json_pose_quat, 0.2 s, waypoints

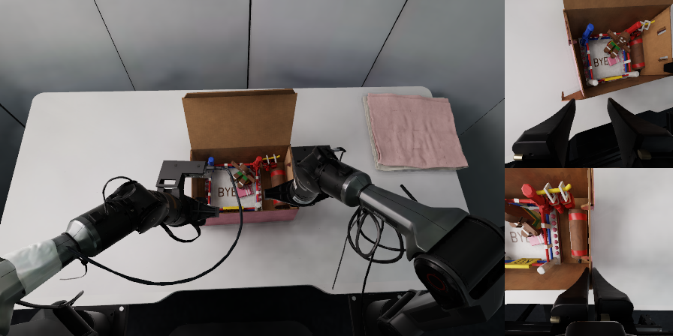R 262 -137 99, 8 0 -100, 4 -100 0, 5. L 228 104 144, 25 -23 -94, -14 -97 20, 54. Camera 6 3 859, 41 -5 -91, -4 -100 3
{"right": {"position": [0.262, -0.137, 0.099], "rotation": [0.000, 0.999, 0.018, 0.041], "gripper": 0.005}, "left": {"position": [0.228, 0.104, 0.144], "rotation": [0.111, 0.983, -0.057, 0.135], "gripper": 0.054}}

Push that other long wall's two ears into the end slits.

{"right": {"gripper": 0.000}, "left": {"position": [0.228, 0.118, 0.141], "rotation": [0.178, 0.955, 0.191, 0.139], "gripper": 0.067}}
